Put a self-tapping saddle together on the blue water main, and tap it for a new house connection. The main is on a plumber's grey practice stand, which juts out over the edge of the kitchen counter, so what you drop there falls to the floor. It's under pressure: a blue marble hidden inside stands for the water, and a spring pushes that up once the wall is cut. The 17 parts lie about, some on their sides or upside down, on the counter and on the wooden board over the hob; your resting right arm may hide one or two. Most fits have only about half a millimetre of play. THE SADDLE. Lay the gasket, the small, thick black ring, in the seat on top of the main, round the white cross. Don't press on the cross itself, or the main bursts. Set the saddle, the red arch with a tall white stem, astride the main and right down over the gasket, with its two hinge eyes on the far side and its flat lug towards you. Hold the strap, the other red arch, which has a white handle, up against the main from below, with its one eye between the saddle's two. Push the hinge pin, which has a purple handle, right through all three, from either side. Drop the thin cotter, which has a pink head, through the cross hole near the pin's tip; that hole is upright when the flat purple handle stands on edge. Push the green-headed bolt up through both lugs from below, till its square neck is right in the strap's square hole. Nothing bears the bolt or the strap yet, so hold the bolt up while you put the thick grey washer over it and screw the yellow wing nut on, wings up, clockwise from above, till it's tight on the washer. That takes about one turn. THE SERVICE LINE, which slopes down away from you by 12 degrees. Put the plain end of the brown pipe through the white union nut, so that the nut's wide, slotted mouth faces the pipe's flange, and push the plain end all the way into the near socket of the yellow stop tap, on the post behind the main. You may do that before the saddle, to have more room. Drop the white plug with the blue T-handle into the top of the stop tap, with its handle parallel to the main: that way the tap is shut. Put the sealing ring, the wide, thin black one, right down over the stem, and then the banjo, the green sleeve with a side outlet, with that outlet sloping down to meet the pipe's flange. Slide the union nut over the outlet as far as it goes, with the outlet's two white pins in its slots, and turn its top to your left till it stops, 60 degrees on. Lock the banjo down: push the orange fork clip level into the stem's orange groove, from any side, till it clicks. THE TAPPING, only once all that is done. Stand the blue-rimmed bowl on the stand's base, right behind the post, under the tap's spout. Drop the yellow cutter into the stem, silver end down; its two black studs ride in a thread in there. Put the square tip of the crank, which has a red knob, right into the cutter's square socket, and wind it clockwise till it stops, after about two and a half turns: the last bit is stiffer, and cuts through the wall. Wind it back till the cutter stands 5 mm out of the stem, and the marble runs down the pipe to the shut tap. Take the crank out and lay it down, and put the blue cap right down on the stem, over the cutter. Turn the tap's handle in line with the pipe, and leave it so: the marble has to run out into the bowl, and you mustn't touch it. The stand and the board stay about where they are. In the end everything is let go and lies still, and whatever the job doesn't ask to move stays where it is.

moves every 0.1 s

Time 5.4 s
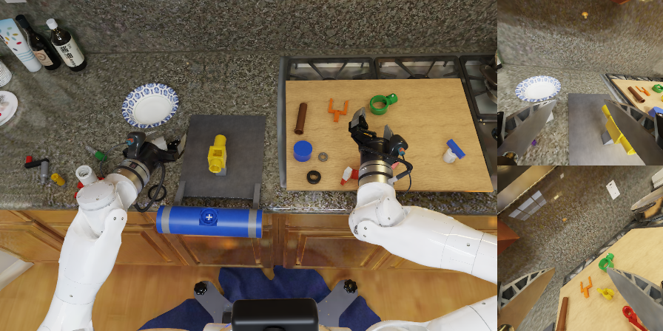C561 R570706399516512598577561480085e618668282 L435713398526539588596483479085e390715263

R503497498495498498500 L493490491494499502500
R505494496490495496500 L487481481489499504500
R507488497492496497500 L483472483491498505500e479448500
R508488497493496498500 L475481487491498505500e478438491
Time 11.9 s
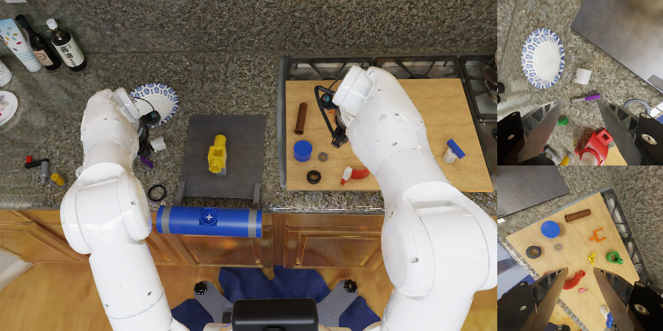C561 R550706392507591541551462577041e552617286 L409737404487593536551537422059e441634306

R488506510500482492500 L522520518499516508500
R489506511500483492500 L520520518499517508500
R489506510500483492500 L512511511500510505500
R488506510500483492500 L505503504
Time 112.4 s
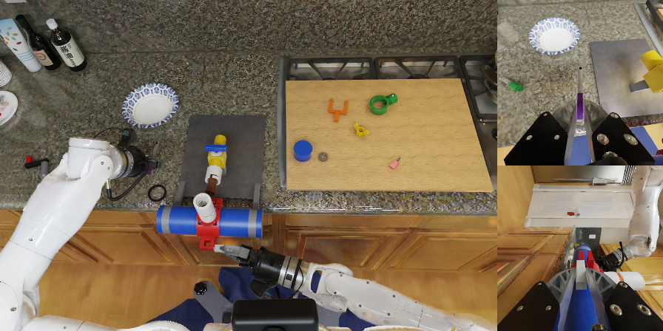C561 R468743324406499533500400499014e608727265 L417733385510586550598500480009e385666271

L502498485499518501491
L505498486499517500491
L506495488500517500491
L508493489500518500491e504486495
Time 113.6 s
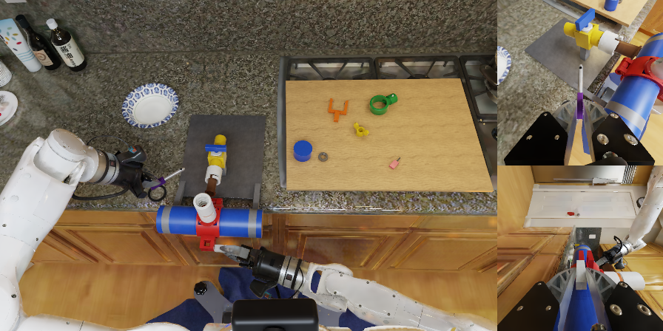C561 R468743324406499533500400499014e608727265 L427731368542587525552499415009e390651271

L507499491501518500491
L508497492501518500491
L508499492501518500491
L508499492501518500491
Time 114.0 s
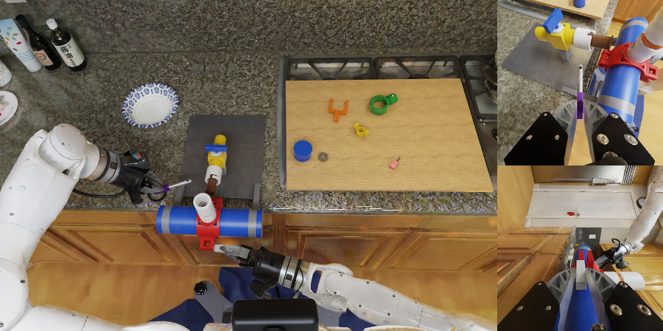C561 R468743324406499533500400499014e608727265 L431732363548587512527499404009e392650276

L508500492501517500491
L508500493501516500491
L508502493501515500491
L508504494501514500491
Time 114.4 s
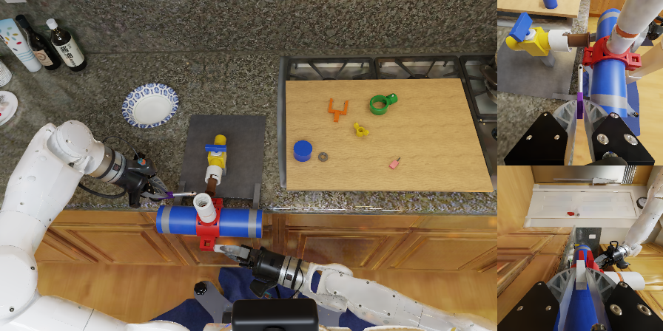C561 R468743324406499533500400499014e608727265 L434734359549587501504499400009e394650281

L507506496501511500491e508494510
L506507498501507500491e508493508
L503506499501504500491
L503506500
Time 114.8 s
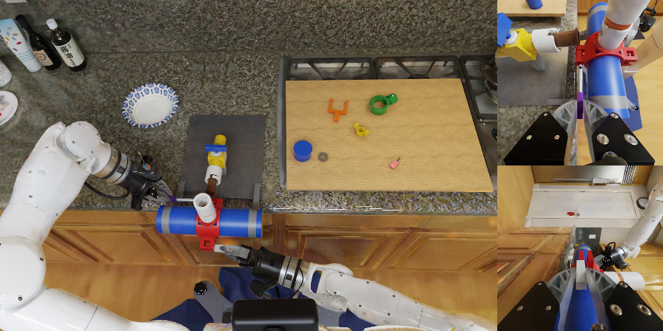C561 R468743324406499533500400499014e608727265 L435737357550587497495499400009e397649284

L503505502
L503506501
L503506501
L503506501e504495503
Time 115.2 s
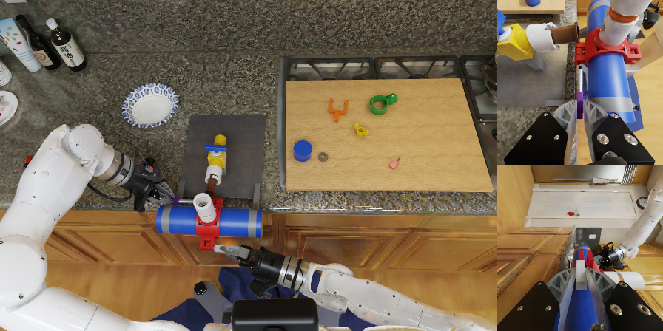C561 R468743324406499533500400499014e608727265 L436740357550587497494499400009e397649284

L502503501e505494503
hold
L501498502
L502498502
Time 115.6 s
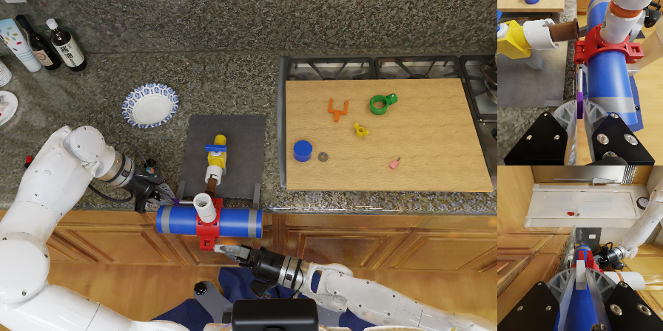C561 R468743324406499533500400499014e608727265 L436740357550587497494499400009e398648285

L502498502
L501498502
L501499502
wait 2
L501499502
L501498504
L504499503
L506499501
L507500499
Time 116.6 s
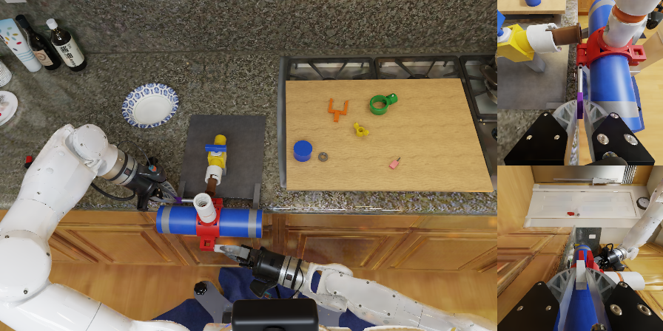C561 R468743324406499533500400499014e608727265 L438740358550587497494500400009e399647286

L507499499
L507499500e506493501
L508499500e506492502
L503500500
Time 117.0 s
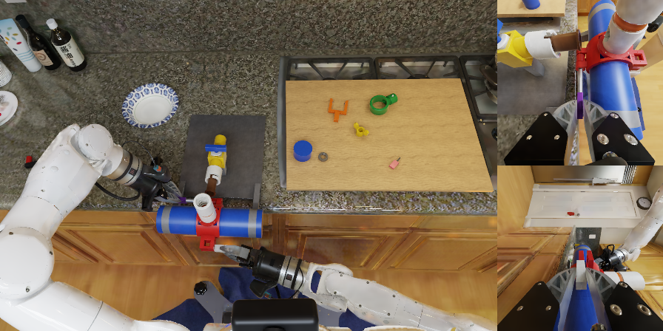C561 R468743324406499533500400499014e608727265 L441740358550587497494500400009e400645286

hold
hold
hold
L502500500
L505500500
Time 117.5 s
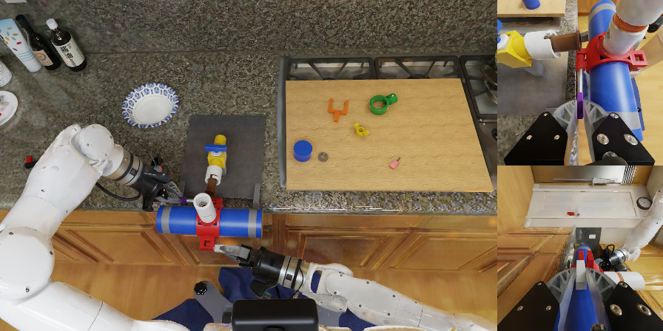C561 R468743324406499533500400499014e608727265 L441740358550587497494500400009e400645286

L507500500
L507500500
L507499500
L508499500
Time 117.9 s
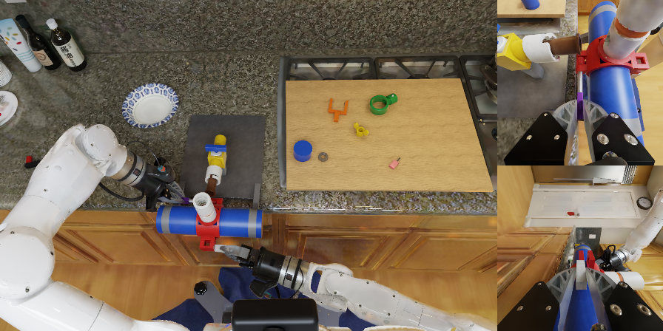C561 R468743324406499533500400499014e608727265 L443740358549587497495500400009e401645286

L507500500
L506499500
L506499500
L506499500
L506499500
L506499500
L506499500
L506499500
L506499500
L506499500
L506499500
L505499500
L505499500
L504500500
R500499501 L502500501
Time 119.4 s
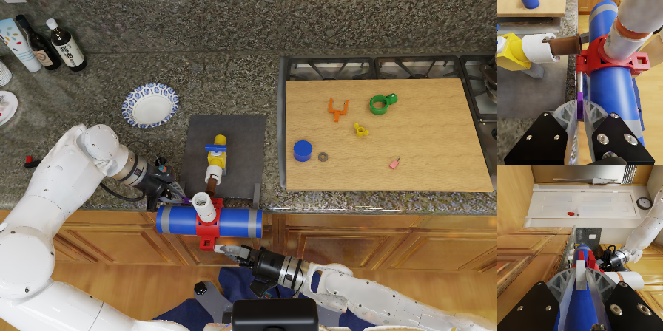C561 R468743324406499533500400499014e608727265 L443740358549587497495500400009e401644286

R500499500 L502500501
L502500502
R500500500 L503499502
R500501499 L503497502
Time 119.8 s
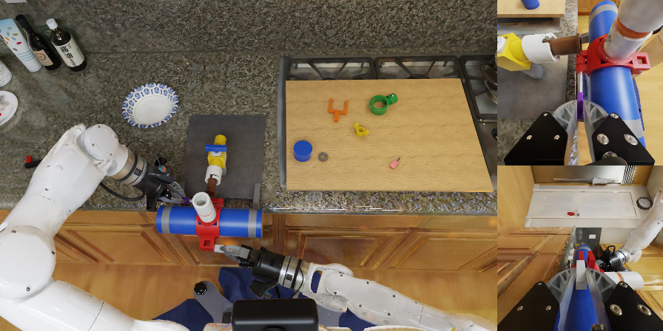C561 R468743324406499533500400499014e608727265 L443740358549587497494500400009e401645287

R500501500 L503496501
R500502501 L502496500
R500502501 L502497499
R500501502 L502499498
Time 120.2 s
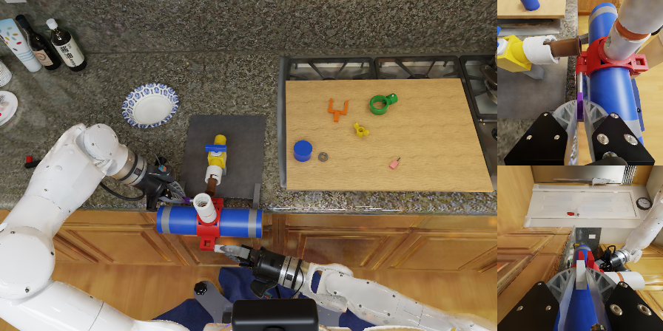C561 R468743324406499533501400499014e608727265 L444740358549587497494500400009e401644286

R500500502 L502501498
R500499502 L502502499e503496501
R500499501 L501502500e505496503
R500499500 L500502502
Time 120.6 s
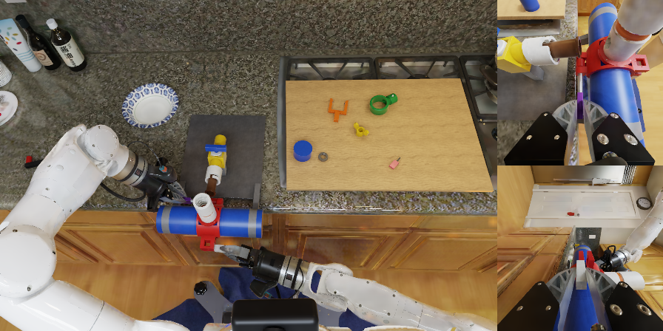C561 R468742324406499533501400499014e608727265 L444740358550587497494500400009e402643286

R500500499 L500500502
R500501499 L500499503
R500502499 L500497502
R500502500 L501496501
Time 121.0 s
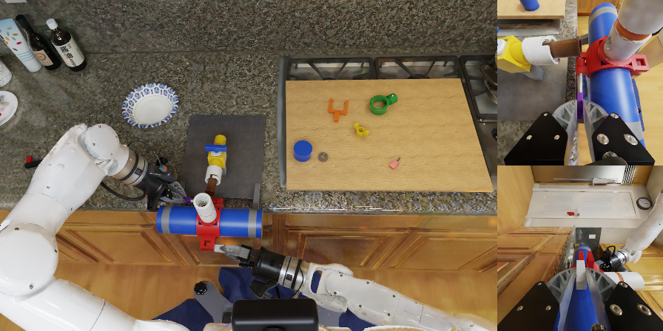C561 R468742324406499533501400499014e608727265 L444740358549587497494499400009e402643287

R500501500 L502498501
R500500501 L503501500
L502501500
hold
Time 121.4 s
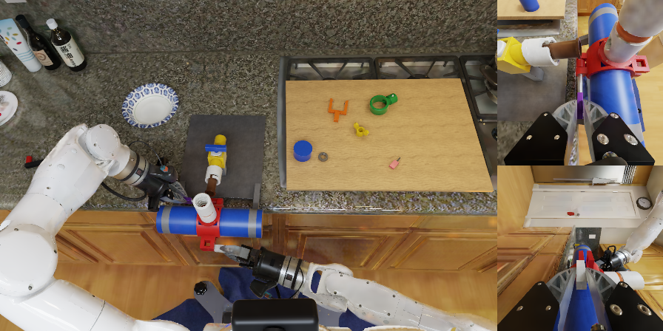C561 R468742324406499533501400499014e608727265 L445740358549587497494500400009e402643287

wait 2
L504500500
L507500500
L509500500
L511499500
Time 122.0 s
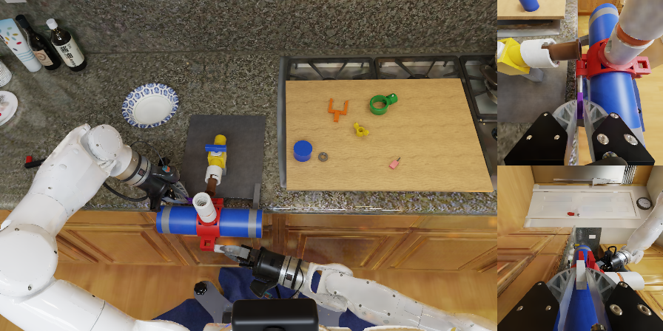C561 R468743324406499533500400499014e608727265 L446740358549587497495500400009e402643287

L508499500
L509499500
L510499500
L510499500
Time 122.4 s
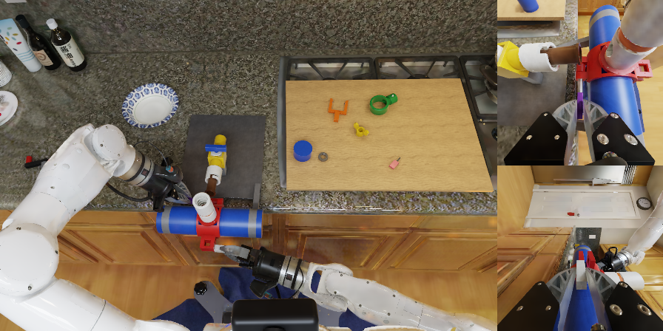C561 R468743324406499533500400499014e608727265 L448740358549587497495500400009e403642287

L507499500
L505499500
L504499500
L504499500
L504499500
L504499500
L504499500
L504499500
L504499500
L504499500
L504499500
L504499500
L504499500
R500499501 L503500500
R500498501 L502502500
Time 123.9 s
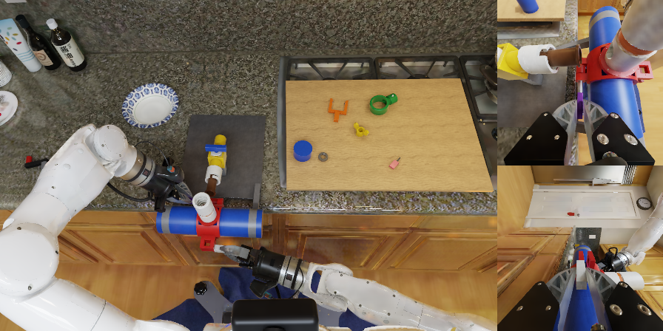C561 R468743324406499533500400499014e608727265 L448740358549587497495500400009e403642287

R500499500 L502501502
R501500499 L502500503
R501501499 L502497503
R500502499 L502495503
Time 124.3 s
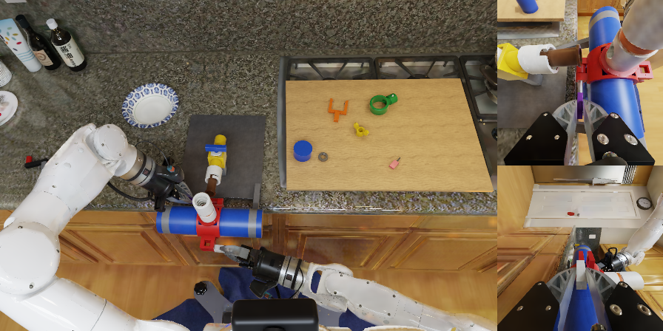C561 R468742324406499533500400499014e608727265 L448740358549587497494499400009e403642287

R500503500 L502495501
R500503501 L502495499
R500502502 L502497498
R501501502 L502500497
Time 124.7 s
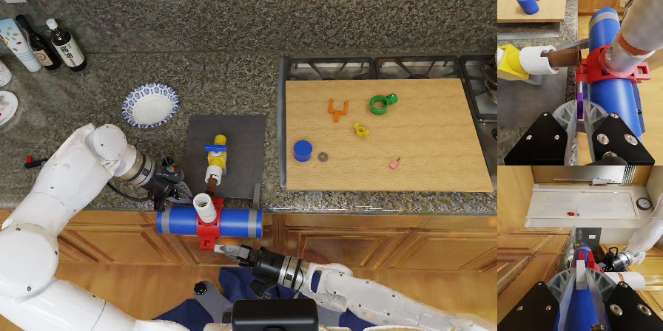C561 R468743324406499533501400499014e608727265 L448740357549587497495500400009e403642287

R501499502 L503502498
R501498501 L503503499
R501499500 L503503501
R501499499 L503502503
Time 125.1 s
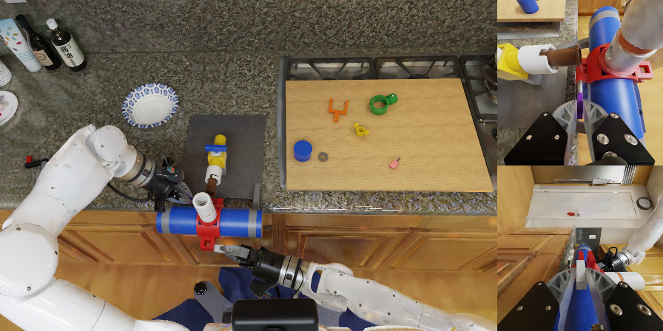C561 R468743324406499533500400499014e608727265 L449741358549587497494500400009e403642287

R500500499 L503499503
R500501498 L503496503
R500502499 L503495502
R500502500 L502495501
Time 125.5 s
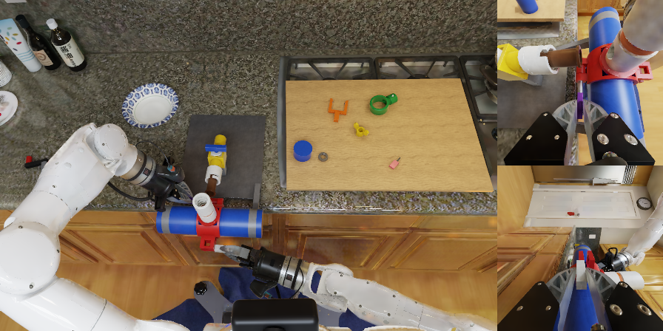C561 R468742324406499533500400499014e608727265 L449740358549587497494499400009e403642287

L503497500
R500500500 L503500500
L503500500
L503500500
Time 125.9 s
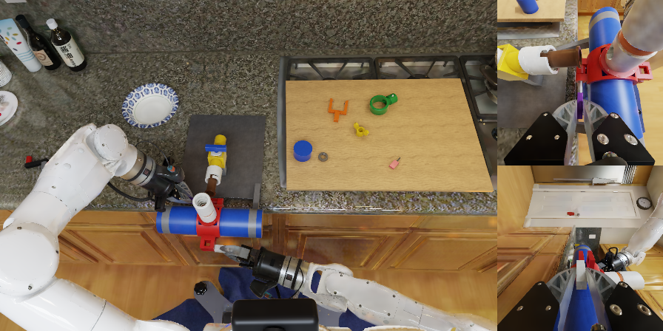C561 R468743324406499533500400499014e608727265 L449740358549587497495500400009e403642287

L503500500
L503499500
L503499500
L503499500
L503499500
L503499500
L503500500
L503499500
L503499500
L503499500
L503499500
L506499500
L509499499
L512499499
L513499499
L509498499
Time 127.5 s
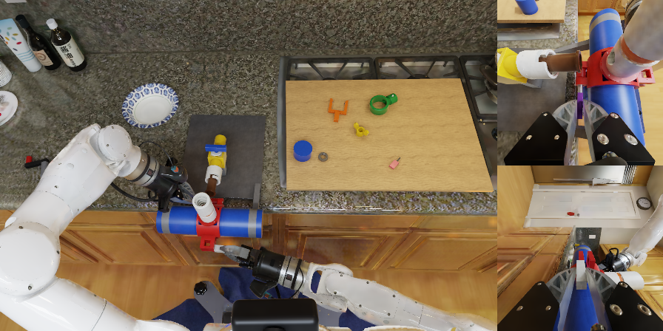C561 R468742324406499533500400499014e608727265 L451740357549587497495500400009e404641287

L511498499
L512498499
L510498500
L508498500
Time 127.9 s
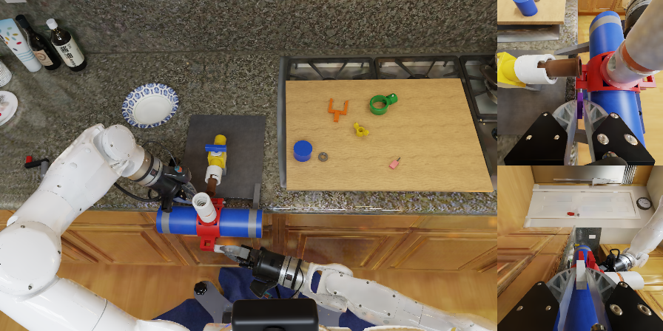C561 R468742324406499533500400499014e608727265 L453740357549587497495500400009e404641287

L506498500
L506498500
L506498500
L505498500
L505498500
L505498500
L505498500
L505498500
L504498500
L504498500
L504498500
L504498500
L504498500
L504498500
L503498500
R500501500 L502497500
L503497500
L504497500
L504497500
L504497500
L504497500
L504497500
L504497500
L504497500
L504497500
L504497500
L504497500
L504497500
L504497500
L504497500
L504497500
L504497500
L504497500
L503498500500501500514
L501499500500501500505
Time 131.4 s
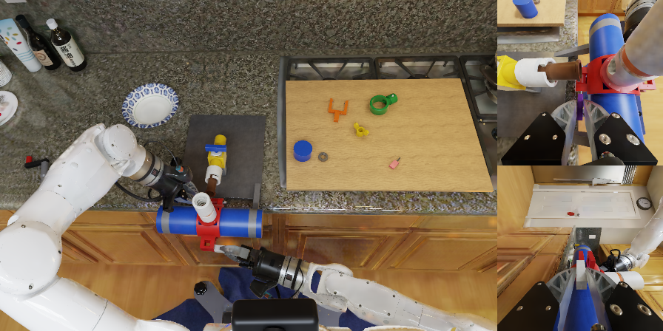C561 R468743324406499533500400499014e608727265 L454740357549587497494500400015e404641288

hold
L496503499
L496502499
L496502499
L496502499
L497502499
L497502499
L497502500
L497502500
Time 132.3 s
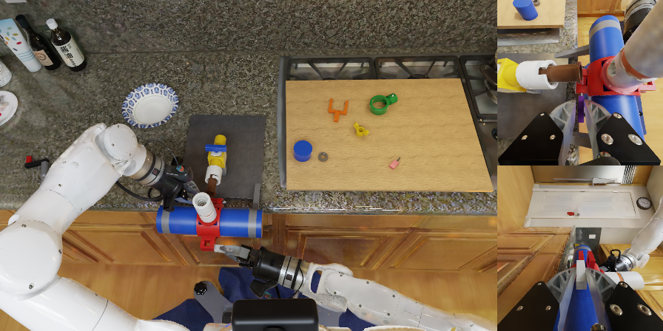C561 R468743324406499533501400499014e608727265 L454740358549587497494500400014e405641288

L498501499
L498501499
L498501499
L498501499
L498501499
L498501499
L498501499
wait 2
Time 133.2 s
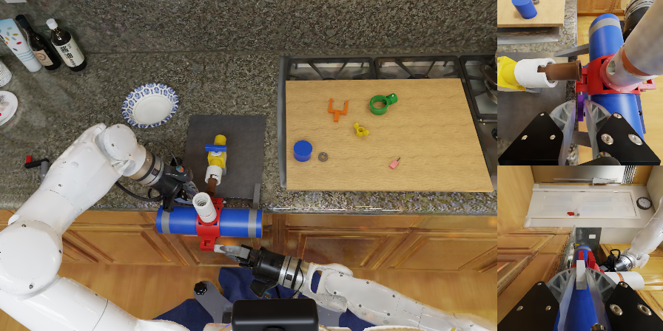C561 R468743324406499533501400499014e608727265 L454740357549587497494500400014e405641288

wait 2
L498501500
L495502500
L496502500
L498501501
hold
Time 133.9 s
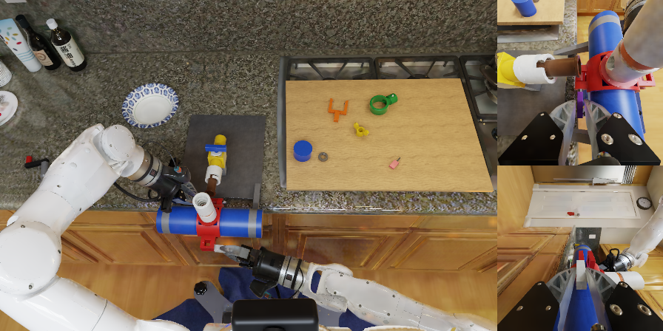C561 R468743324406499533501400499014e608727265 L452740357549587497494500400014e404641288

hold
L501500500500500500486
L501500500500500500486
L501500500500500500491
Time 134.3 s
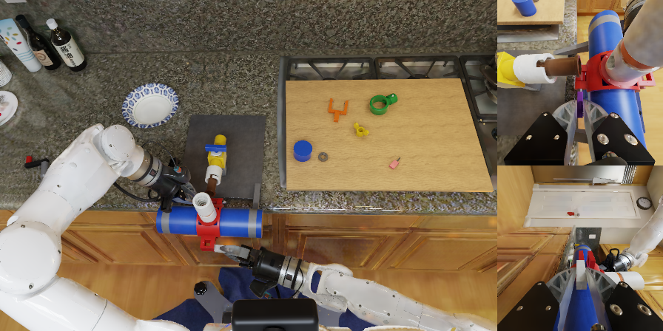C561 R468743324406499533500400499014e608727265 L453741357549587497494500400009e404641288

L501500500500500500491
L501500500500500500491
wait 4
L501500500
L502500500
L503500500
L503499500
L503499500
L504499500
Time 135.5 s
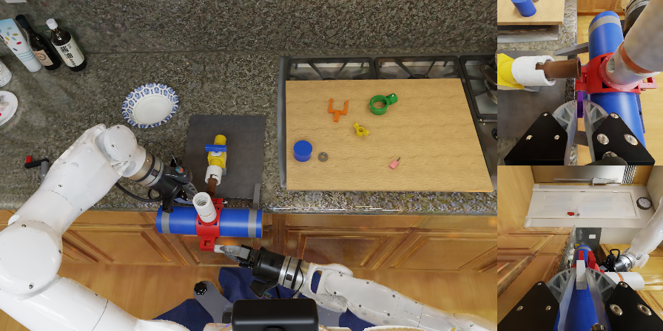C561 R468743324406499533500400499014e608727265 L453741357549587497494500400009e405641288

L503499501
hold
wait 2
L501499501501500499514
L501499501501500499507
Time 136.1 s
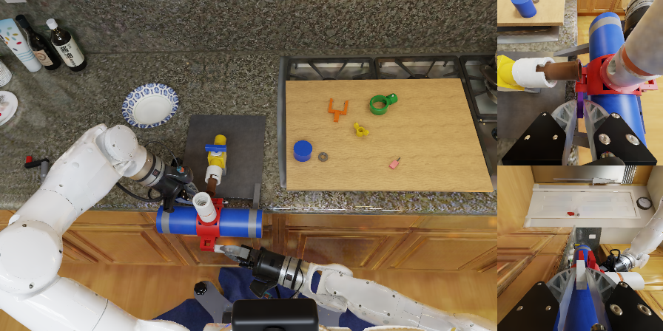C561 R468743324406499533500400499014e608727265 L454741357549587497494500400015e405641288

hold
hold
hold
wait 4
L498495499
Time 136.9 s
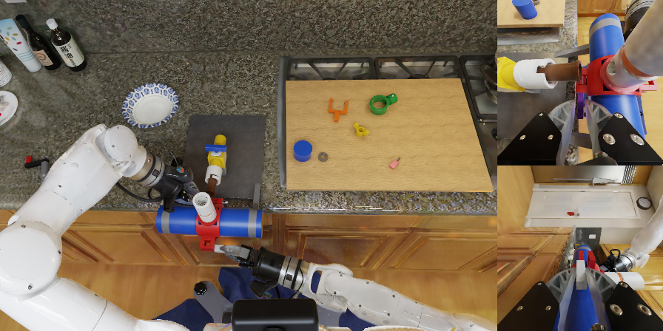C561 R468743324406499533500400499014e608727265 L454740357549587497494500400016e404641287

L497490500
L494478501
L491470502
L494479504
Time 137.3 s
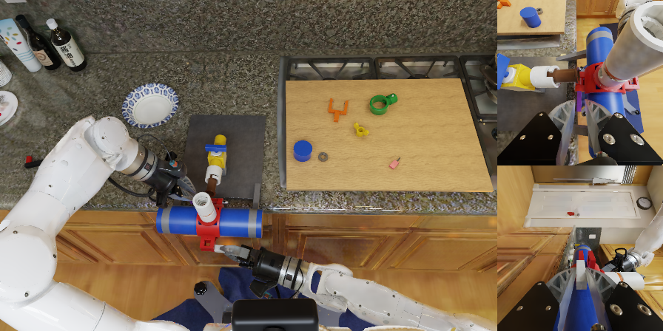C561 R468743324406499533500400499014e608727265 L452732357549587497494500400016e404639285

L498493503
hold
hold
L487502507502502504523
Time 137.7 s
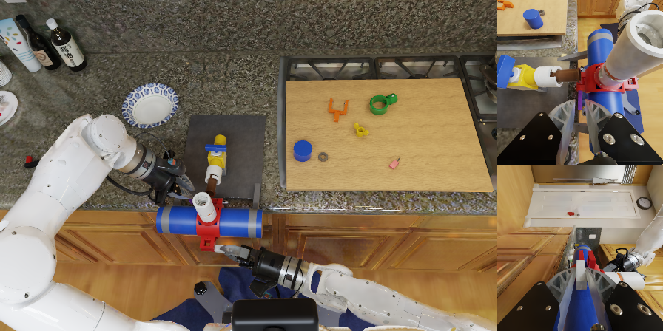C561 R468743324406499533500400499014e608727265 L451731358548588497493501400021e405639285

L473505515504504508523
L467506519504504510513
L479504512502502506500
L479505512503502506500
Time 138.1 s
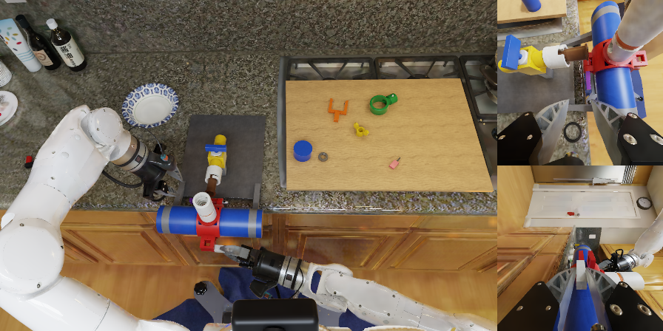C561 R468743324406499533500400499014e608727265 L441732363539592500488505401039e407638288

L472507515504504508500
L468507518505504510500
L479504512503502506500
L479504511503503506500
